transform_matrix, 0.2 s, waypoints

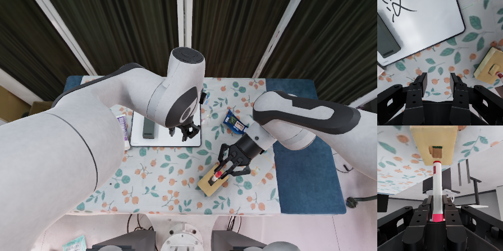R 307 -129 136, -56 66 -50, -76 -65 0, 14. L 427 15 178, -20 9 -98, -42 -91 0, 36. Camera 181 -16 858, 38 0 -92, 1 -100 1
right matrix: 0.327 -0.758 -0.564 0.307 -0.381 -0.652 0.656 -0.129 -0.865 0.000 -0.502 0.136; gripper: 0.014
left matrix: 0.887 -0.415 -0.201 0.427 -0.404 -0.910 0.095 0.015 -0.222 -0.003 -0.975 0.178; gripper: 0.036

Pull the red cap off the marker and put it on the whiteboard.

right matrix: 0.328 -0.759 -0.563 0.307 -0.381 -0.651 0.656 -0.129 -0.865 -0.001 -0.502 0.136; gripper: 0.000
left matrix: 0.867 -0.470 -0.164 0.405 -0.462 -0.882 0.088 -0.005 -0.186 -0.001 -0.982 0.192
